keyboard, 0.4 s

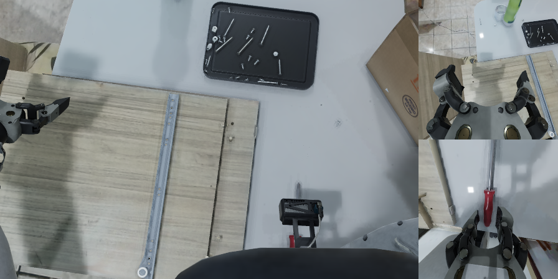R 156 966 2, -4 98 22, 100 4 -3, 38. L -291 809 278, 26 59 76, 95 -4 -30, 121. Camera 997, 0 97 23, 100 0 0

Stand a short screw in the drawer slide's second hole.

R> d19 r14 w50 k2 q29 l1 z2
